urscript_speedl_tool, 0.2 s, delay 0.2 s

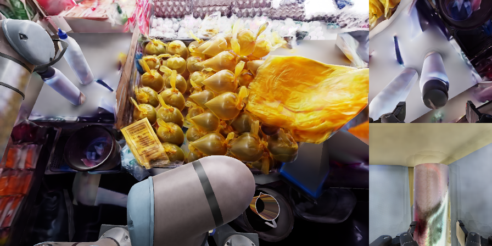R -42 1001 -95, 5 86 -50, -11 -49 -86, 60. L -533 433 417, -31 91 26, -66 -1 -75, 88. Camera 821, -4 92 38, 100 4 0

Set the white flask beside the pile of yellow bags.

speedl(in_tool([0.008, 0.009, -0.055, 0.00, 0.00, 0.00]), a=5) # right
rq_move(83) # right
speedl(in_tool([0.000, 0.000, 0.000, 0.00, 0.00, 0.00]), a=5) # left
rq_move(0) # left
